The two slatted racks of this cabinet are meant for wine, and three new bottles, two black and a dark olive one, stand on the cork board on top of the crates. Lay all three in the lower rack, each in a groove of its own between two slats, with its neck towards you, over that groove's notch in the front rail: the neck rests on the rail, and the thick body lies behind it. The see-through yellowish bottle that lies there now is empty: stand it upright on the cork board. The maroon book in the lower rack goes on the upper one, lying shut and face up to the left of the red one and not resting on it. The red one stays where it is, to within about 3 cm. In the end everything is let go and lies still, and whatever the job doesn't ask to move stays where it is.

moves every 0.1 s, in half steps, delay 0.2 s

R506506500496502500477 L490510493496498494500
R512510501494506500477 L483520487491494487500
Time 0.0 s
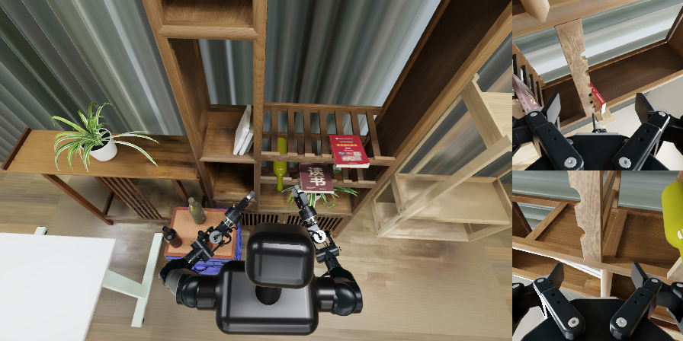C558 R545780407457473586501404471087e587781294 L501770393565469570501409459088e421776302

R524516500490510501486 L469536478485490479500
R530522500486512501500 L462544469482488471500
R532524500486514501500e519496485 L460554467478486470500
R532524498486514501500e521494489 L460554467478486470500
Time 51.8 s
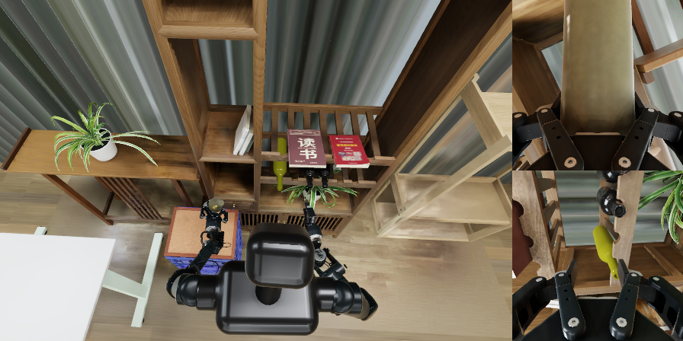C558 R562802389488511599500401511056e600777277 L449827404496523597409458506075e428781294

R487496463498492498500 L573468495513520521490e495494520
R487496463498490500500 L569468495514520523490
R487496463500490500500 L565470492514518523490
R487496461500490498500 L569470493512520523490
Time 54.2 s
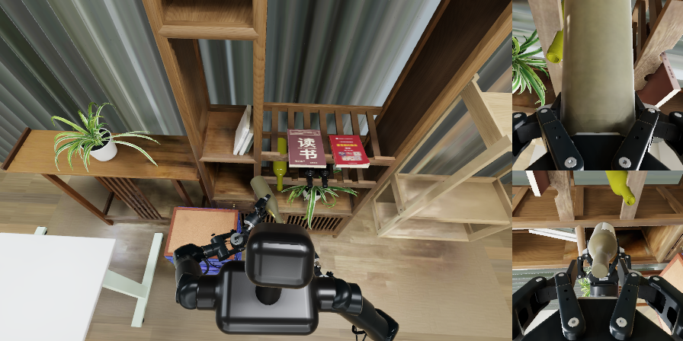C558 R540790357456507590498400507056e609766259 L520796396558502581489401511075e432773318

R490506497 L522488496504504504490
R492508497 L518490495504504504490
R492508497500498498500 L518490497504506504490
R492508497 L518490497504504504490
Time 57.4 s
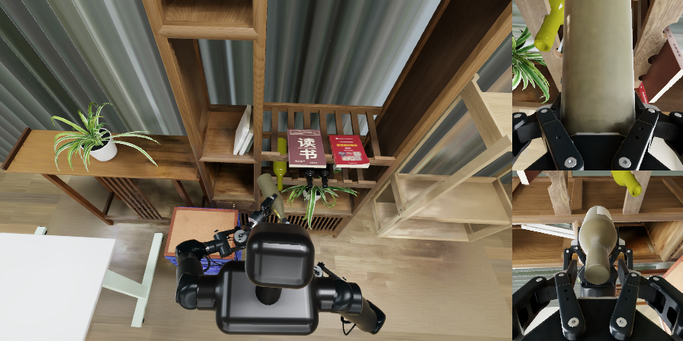C558 R532791366454506589498400506056e603774267 L527793395564504577498400507075e433770322

R500506504498502498460
R500504500500500500460
R500504500500500500470
R502504500498500498470
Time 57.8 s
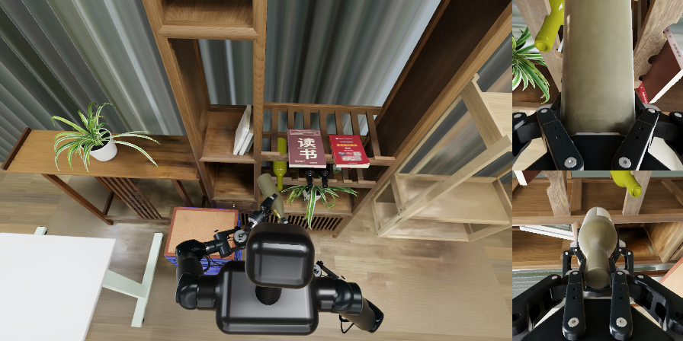C558 R531792367455507589498400507031e602775268 L527793395563504577498400507075e433770322

R502504500498500498470
R500504500
R500504500
R502504500
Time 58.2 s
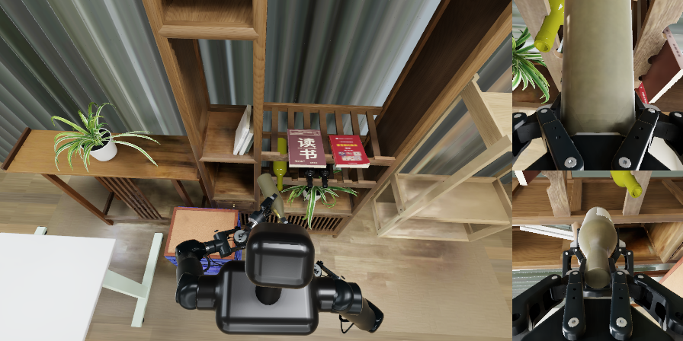C558 R531792367455507589498400507031e602775268 L527793395563504577498400507075e433770322

R502504500
R500504500
R500504500
R502504500
R502504500
R500504500
R500504500
R502504500
R502504500
R500504500
R500504500 L500500498500500500514
R502504500 L500500498500500500513
R502504500 L500500500500500500511
L498504502
L498504502
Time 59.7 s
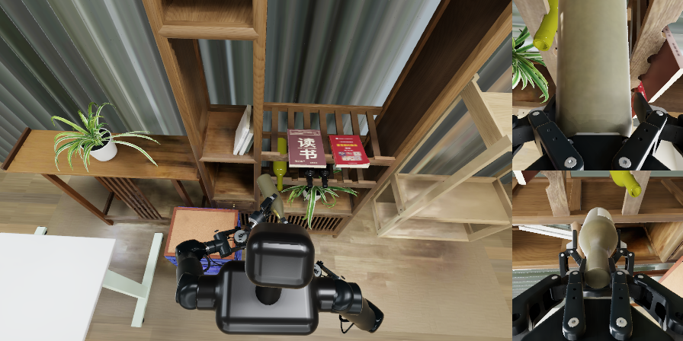C558 R531792367455507589498400507031e602775268 L527793395564504577498400507086e433770322

L498504502
L498504502
L503508490
L506512478
L513514457
L518512443
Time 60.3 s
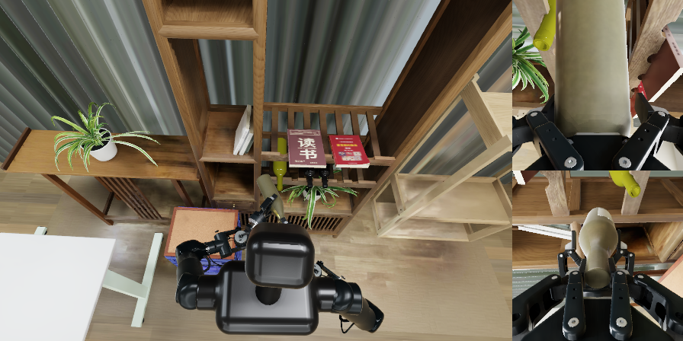C558 R531792367455508589497400508031e602775268 L527793394563503577498400506087e434771321

L508512440
R498496500 L494512443e485524455
R527496512504516502490 L474512448e470522446
R554498524506532502490 L459512451
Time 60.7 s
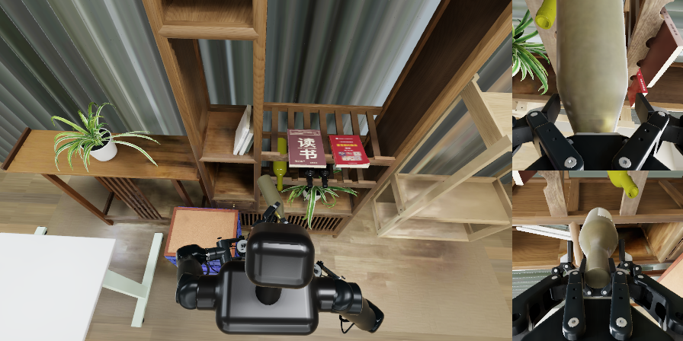C558 R531793367455508589497400508031e602775267 L530793383564502577497400505087e433774317

R564498528504536500490 L455508453498508502500
R558498528504534500490 L459506449498516502500
R550500534504528500490 L455502451498522502500e432474467
R539502539504524500490e452524499 L459500449498528502500e432464471
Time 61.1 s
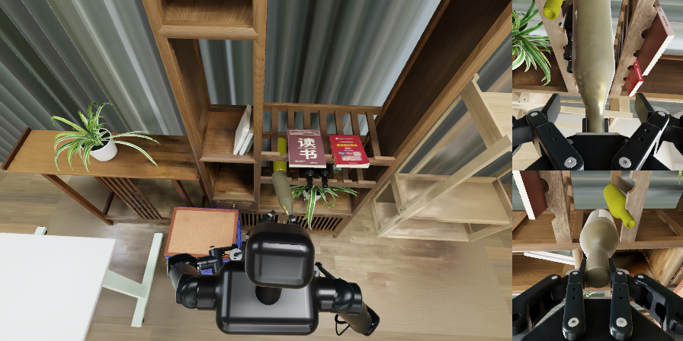C558 R543793372475506597499400506031e597777265 L524792373567502574496400505087e424774309

R527500550504516500490e451524513 L468504476500514502500
R522502556502512502490 L484508497
R510502563502506500490 L496510500
R501498568 L496510500
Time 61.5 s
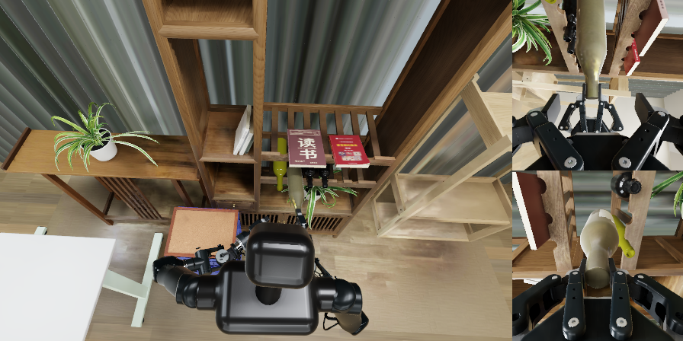C558 R551794381491505599500400505031e589782267 L518791365577501563497400505087e414769305

R497500572 L496510500
R499500572 L496510500
R499498572 L496510500
R499496572 L496510500
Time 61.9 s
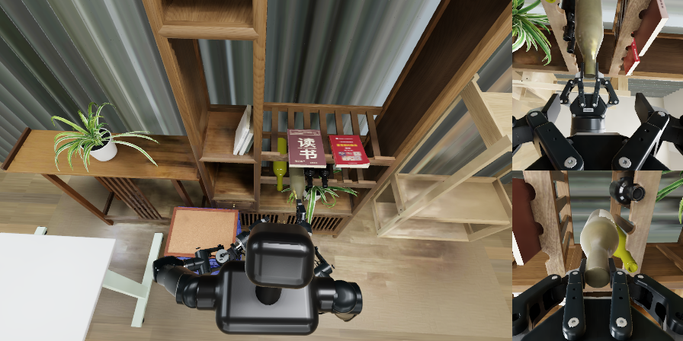C558 R552797395493505600499400505031e586784278 L518791365577501563497400505087e414769305

R499496572e499488572 L496510500
R499498572e501484574 L496508500
R497496572 L498504500
R495496570
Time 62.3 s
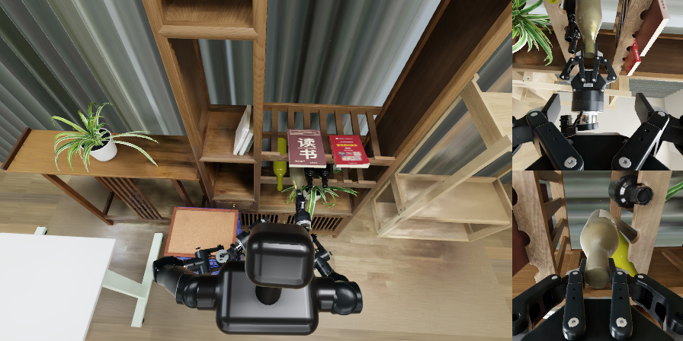C558 R553798409493505600500400505031e584783292 L518791365577502564497400506087e414769305

R497498570
R499498570502500500490e483470571
R498504560500500500490e483468565
R494508552
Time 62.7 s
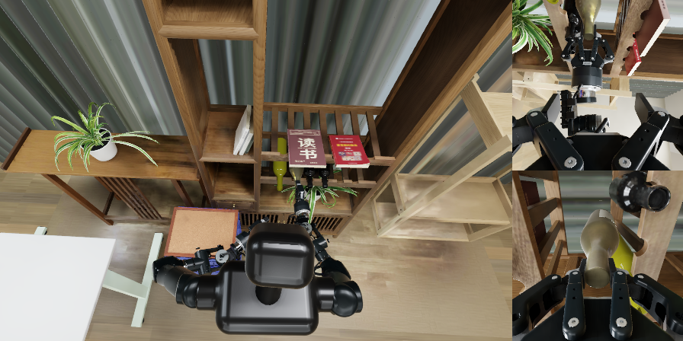C558 R554800423493505600500400505031e580780305 L518792365577502564497400506087e414769305

R494504530
R493508518498498500490
R497516518
R497516516
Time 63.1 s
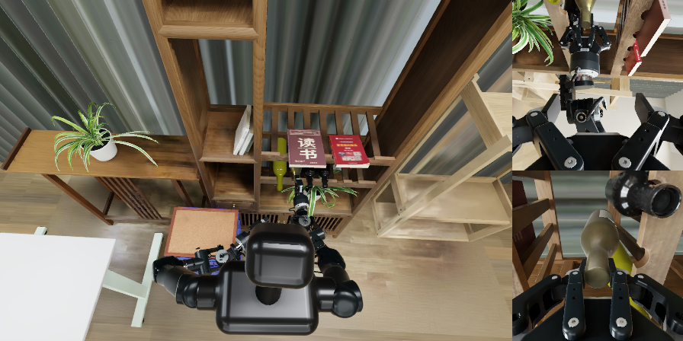C558 R554804431493506600499400506031e576775314 L518792365577502564498400506087e414769305

R497510512500500500490
R495508508e495486516
R496506504500498500490e499488514
R494504504500496496490
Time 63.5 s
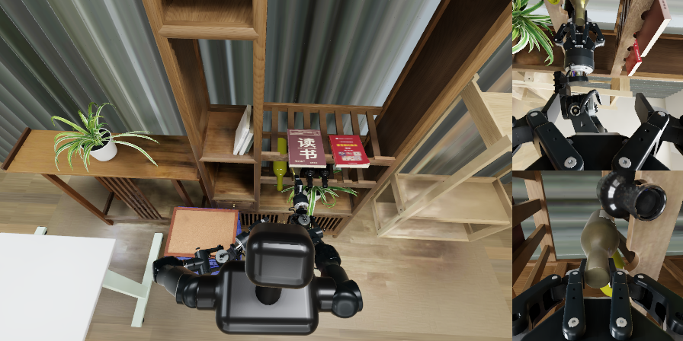C558 R554808433494508599500400508031e572773318 L518792365577502564498400506087e414769305

R494508504
R492512503498498500490
R494512502
R496506500
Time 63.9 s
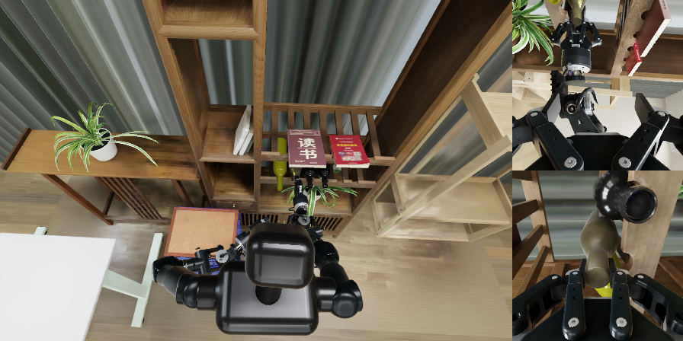C558 R554810434493508599499400508031e570771320 L518792365577502564498400506087e414769305

R498504500
R498504500
R498504500
R498504500
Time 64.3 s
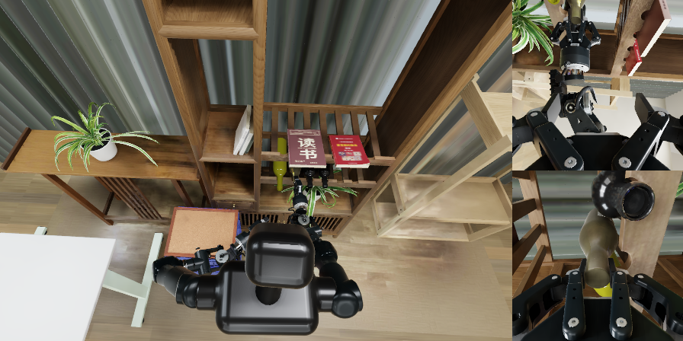C558 R554811434493509599500400509031e569771321 L518792365577502564498400506087e414769305

R498504500
R498504500
hold
hold
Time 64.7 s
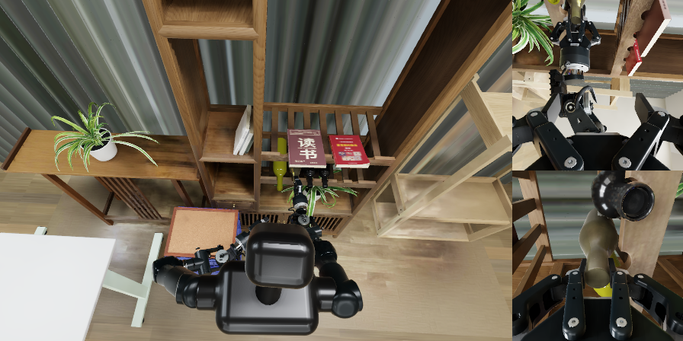C558 R554811434493509599500400509031e569770321 L518792365577502564498400506087e414769305

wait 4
R498506498496500500514
R498510500494500500514
R504510502494500500529
R504508504496500500520
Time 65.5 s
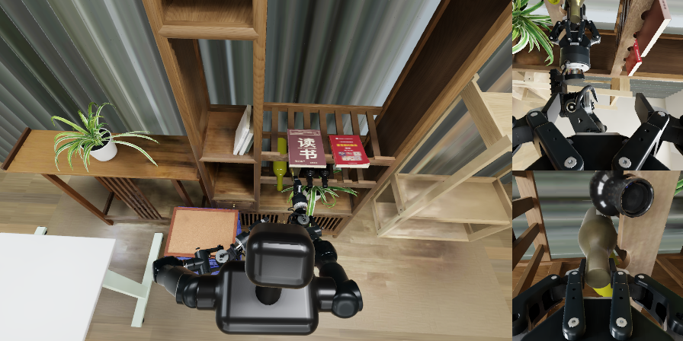C558 R553812434492510599500401511037e569770321 L518792365577502564498400506087e414769305

R503506508496502500529
R503506508496502500520
R502506504496500500518
R502512500494500498509
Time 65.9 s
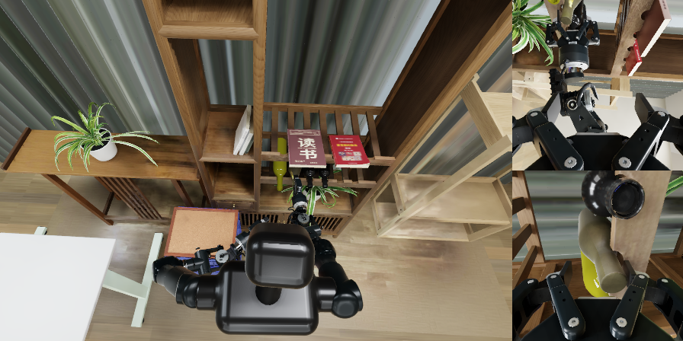C558 R553814435492514599499401514069e568769322 L518792365577502564498400506087e414769305

R503508486
R502502472
R503508450
R502508436
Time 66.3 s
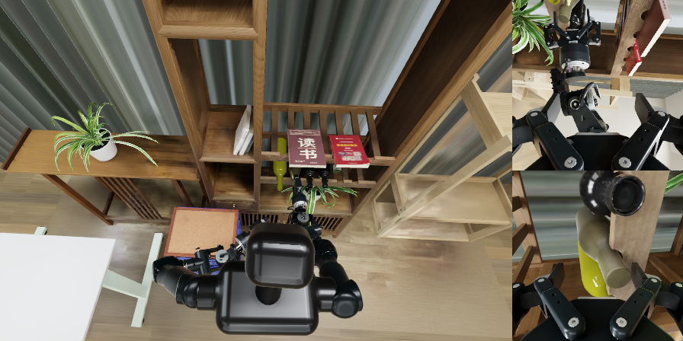C558 R553814435492516598499401516086e569770322 L518792365577502564498400506087e414769305

R501508432e562520450
R499508434e553512458
R483506449496494498500
R474508464492492497500
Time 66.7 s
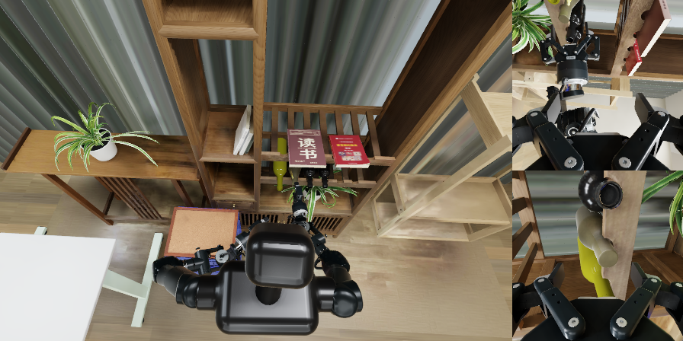C558 R552814422493516598500401516086e581776311 L518792365577502564498400506087e414769305

R463504483490490497500
R460504497490490497500
R464500504492492499500
R480500501496496500500
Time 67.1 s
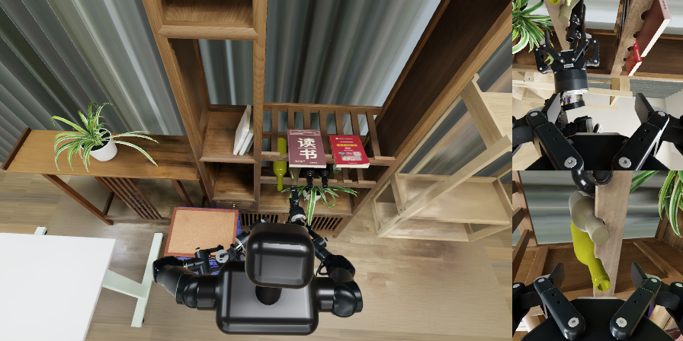C558 R546815416487522597497403522086e585777308 L518792365577502564498400506087e414769305

R484500501498496500500
R482502501496494498500
R480502503494496498500
R484502501496496500500
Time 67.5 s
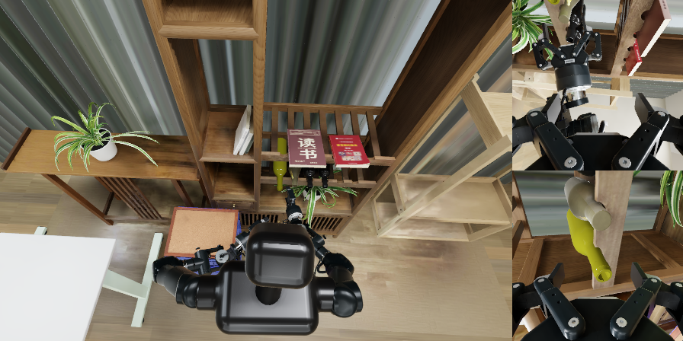C558 R541815417483525595496403525086e584776309 L518792365577502564498400506087e414769305

R486500501
R488502501496498500500
R488504501496496498500e503490514
R490500501e505488514
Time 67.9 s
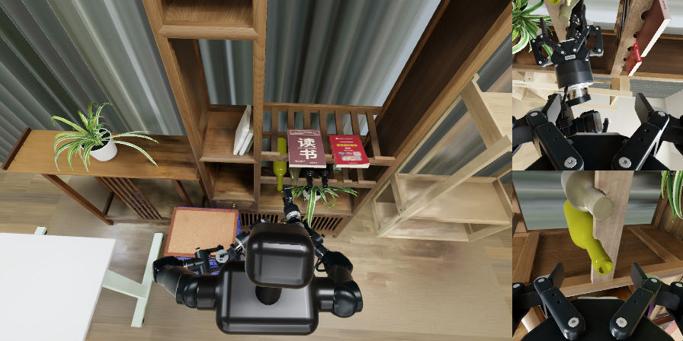C558 R537815417480528594495404527086e583775311 L518792365577502564498400506087e414769305

hold
hold
R504502500
R504502500
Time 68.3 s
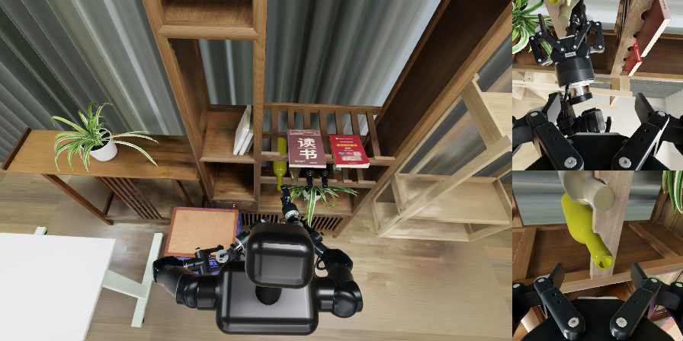C558 R535815417478529593494404528086e583774313 L518792365577502564498400506087e414769305

hold
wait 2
R497506516
R494510534
R487508547
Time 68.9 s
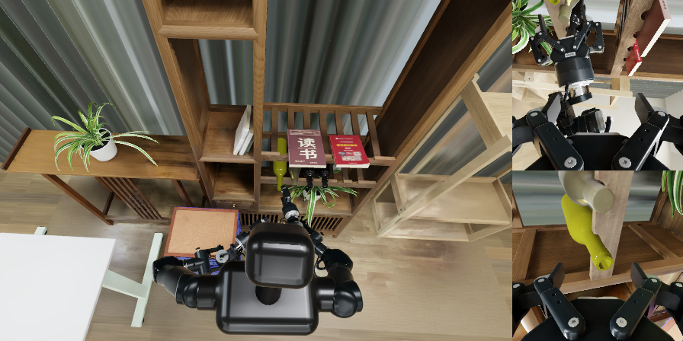C558 R535816418479529593493404528086e582774314 L518792365577502564498400506087e414769305

R488506553
R486498553
R488490551
R492490532500500502460
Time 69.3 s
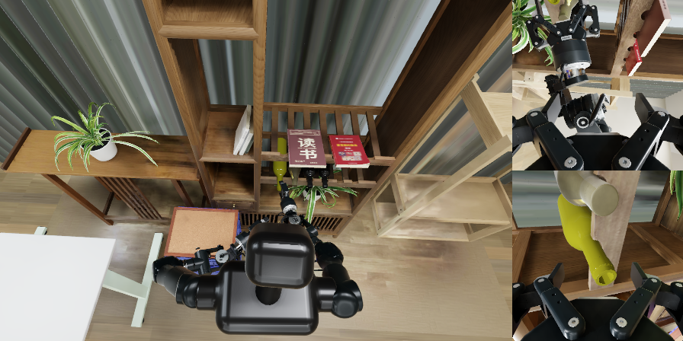C558 R533818427479529593493404529086e574771320 L518792365577502564498400506087e414769305

R497494510500500500460
R500500500498500500460
R498500500500500500460
R500500502500500500460
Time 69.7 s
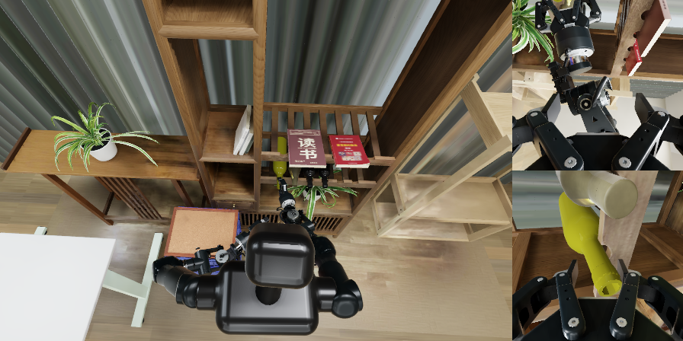C558 R532817432479530593493405529049e567768324 L518792365577502564498400506087e414769305

R502502500500500500462
R502502500500500500462
R500502498498500500463
R500492496
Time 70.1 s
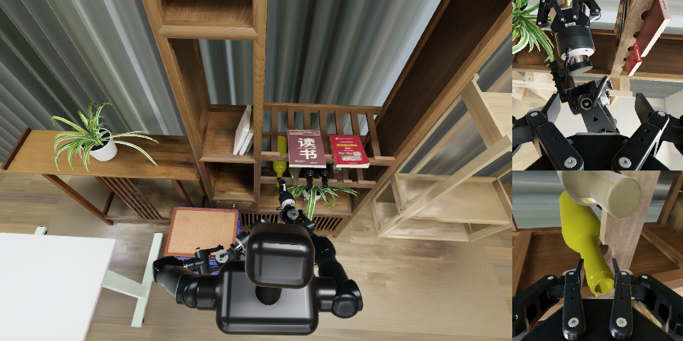C558 R532816432479529593494404528038e568768324 L518792365577502564498400506087e414769305

R501482492
R501468488502500500490
R501458484504500500490
R501456482510500501465e544494497
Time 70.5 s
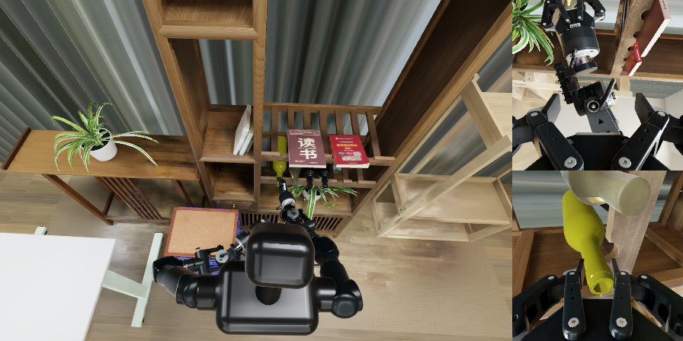C558 R532814432479530593493404529037e570768323 L518792365577502564498400506087e414769305

R499456482514500499466e536494498
R497460484520498497468
R497460484526498500469
R499464484530500498469
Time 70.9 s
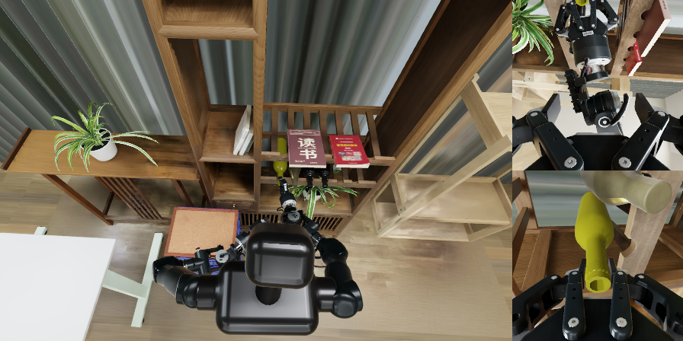C558 R532804428479522595493402521031e579768322 L518792365577502564498400506087e414769305

R497458486534500498490
R495476490518498499490
R496492496
R498492500
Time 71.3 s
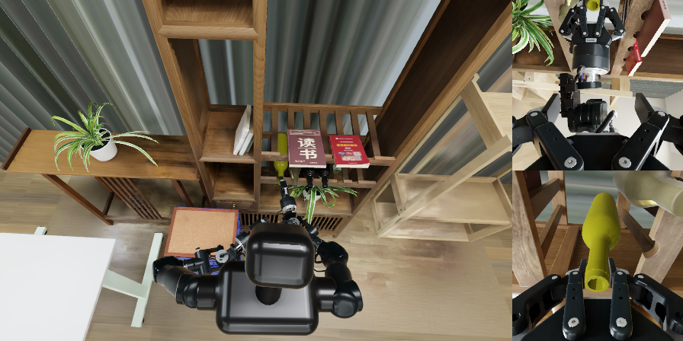C558 R532798425479503598492400501031e579770319 L518792365577502564498400506087e414769305

R498492502
R498492502
R498492502
R498492502
R498492502
R498492502
R496490502
R496490502
R496490502
R496490502
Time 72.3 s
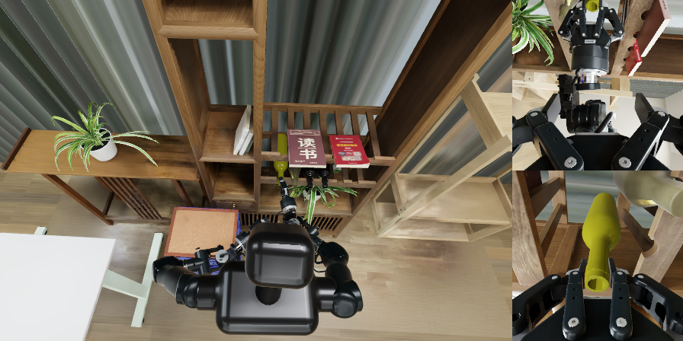C558 R532798425479503598492400501031e580770319 L518792365577502564498400506087e414769305

R499488488
R500488474
R503494452502496500490
R504494438
R505494434500496500490
R505494432500494500490e536522442
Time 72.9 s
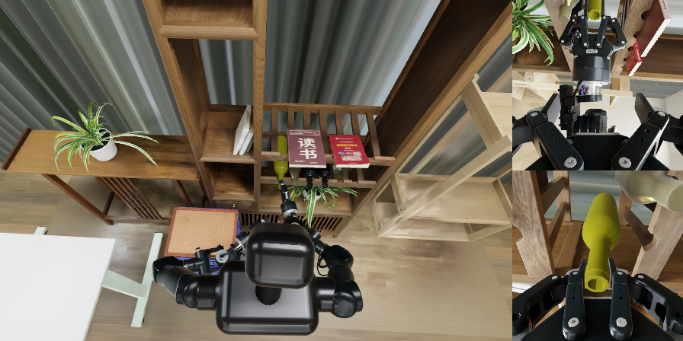C558 R532796420478502598492400500031e584771316 L518792365577502564498400506087e414769305

R507492432e531526434
R511494435500498502490
R511494435
R507492434502496500490
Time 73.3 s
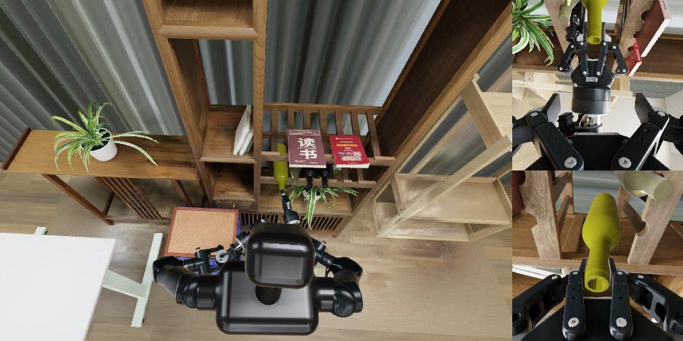C558 R533796405475502597492400500031e592775306 L518792365577502564498400506087e414769305

R505492434502494500490e517516427
R505492434502494502490e512518419
R511496433500496504490
R509494434500494500490
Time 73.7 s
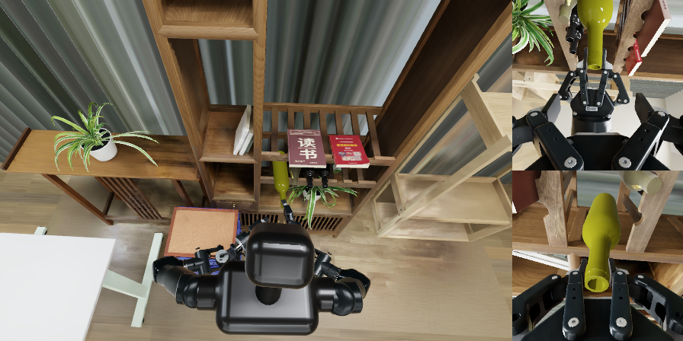C558 R534794390471502596492400499031e598776293 L518792365577502564498400506087e414769305

R505490434500492500490e519494433
R503492432502490500490e513494425
R507496434500490502490
R506494440500490502490
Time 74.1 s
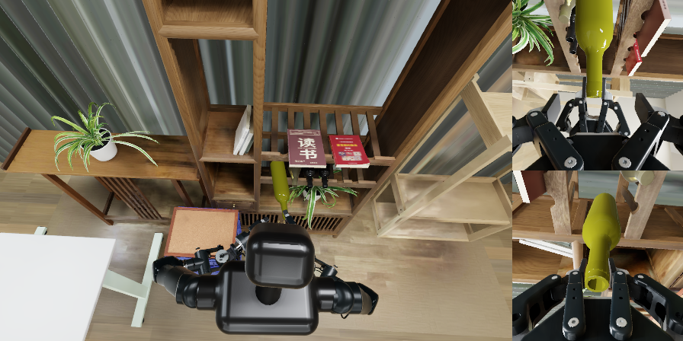C558 R535794378466502594492400499031e602776281 L518792365577502564498400506087e414769305

R501492462502492500490e507490458
R496492468502492500490e501492460
R500490470502492502490
R496490470502490500490
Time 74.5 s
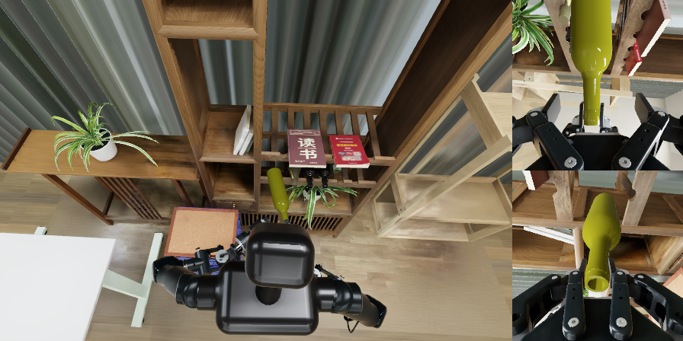C558 R535794365459503591492400499031e606773271 L518792365577502564498400506087e414769305

R498492478502492500490
R491492481502492502490
R491490487502490502490e503494488
R489488487502490500490e505494490
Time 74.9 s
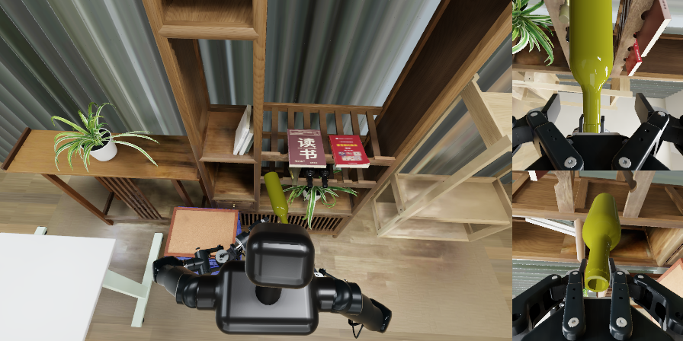C558 R535794360454503589492400499031e608770267 L518792365577502564498400506087e414769305

R493488489502492500490
R491490489502490500490
R489490489502490502490
R494488496504494502490
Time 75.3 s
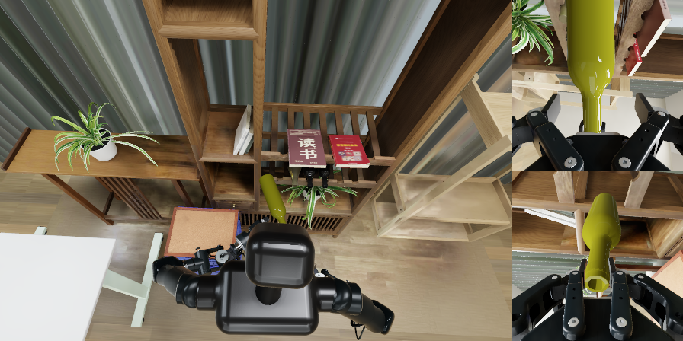C558 R533794357448503585492400499031e609769266 L518792365577502564498400506087e414769305

R496490500
R498492500
R498492500
R498492500
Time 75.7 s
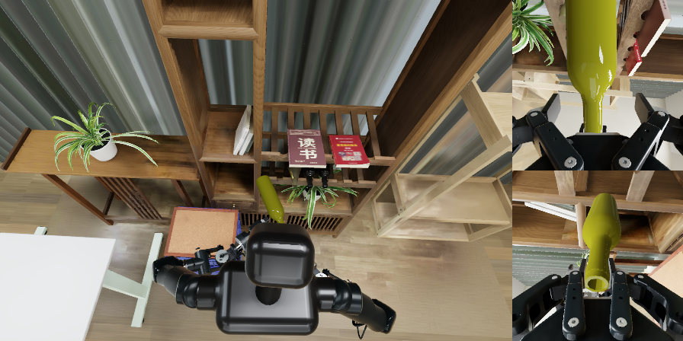C558 R532793356445503583492400498031e610768267 L518792365577502564498400506087e414769305

R498492500
R498492500
R498492500
R500494500
R500496500
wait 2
L517500511
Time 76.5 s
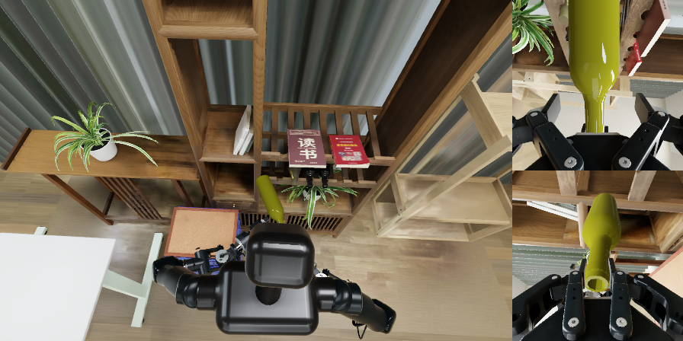C558 R532792356444502583493400497031e610768267 L518792365577502564498400506087e415770305

L535498520500496500500
L548492529
L554492530502498500500
L542494537
L531494540502498498500
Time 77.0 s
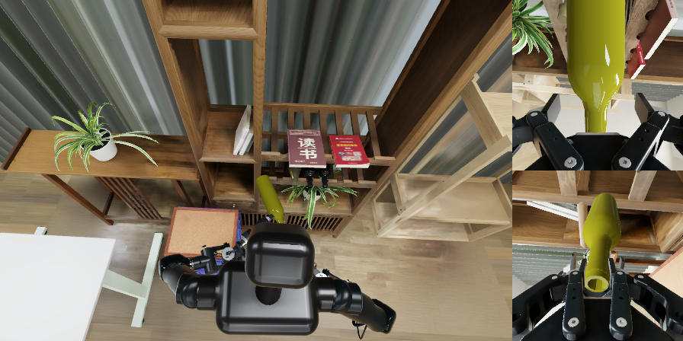C558 R532792356444502583493400497031e610768267 L523792368576503565498400507087e419772308

L511498547
L499498542
L491498539
L496496522
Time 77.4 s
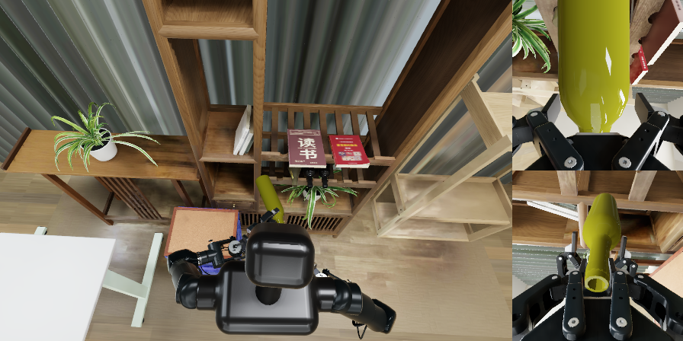C558 R532792356444502583493400497031e610768267 L529793377575503566498400506087e426773313

L499496516
L499496518
L497496520
L497496518
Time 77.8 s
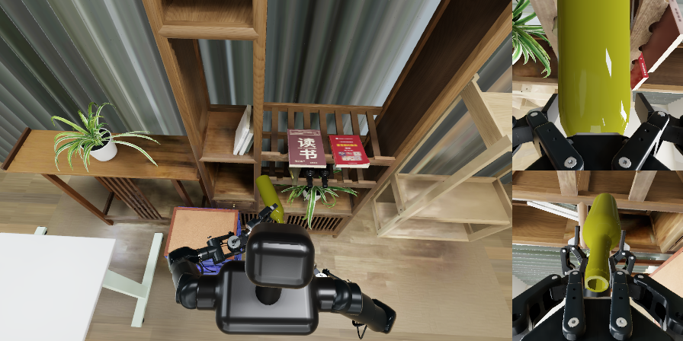C558 R532792356444502583493400497031e610768267 L528793382575503566498400506087e427772315

L499496516
L499496514
L499496514
L499496512
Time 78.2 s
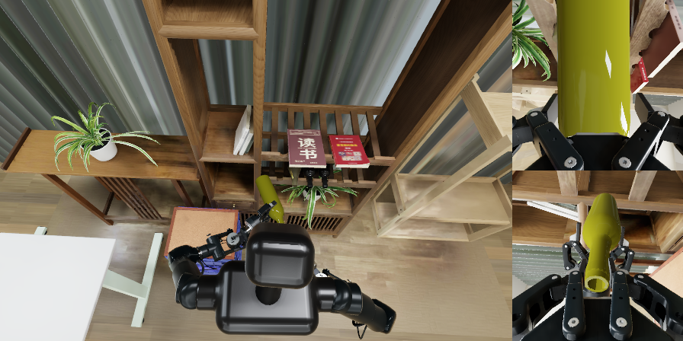C558 R532792356444502583493400497031e610768267 L527793386575503566499400506087e427772316

L502494506500500500460
L502494502500500500460
L504492500502500498460
L504492500502500498460
